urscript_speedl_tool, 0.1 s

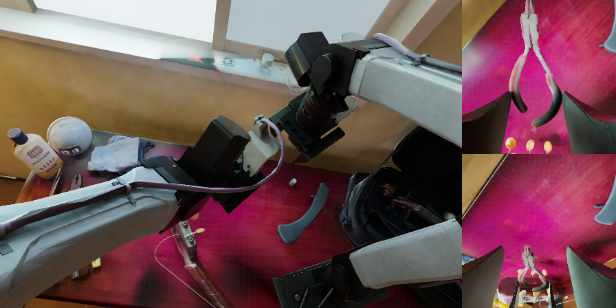R 193 471 291, 14 98 15, 60 3 -80, 68. L 81 511 216, 57 70 43, 60 0 -80, 57. Camera 686, 13 87 48, 99 -15 0

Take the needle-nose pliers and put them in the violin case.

speedl(in_tool([-0.095, 0.013, 0.083, -0.19, -0.16, -0.04]), a=5) # right
rq_move(55) # right
speedl(in_tool([-0.003, 0.001, 0.004, 0.01, -0.02, -0.04]), a=5) # left
rq_move(121) # left
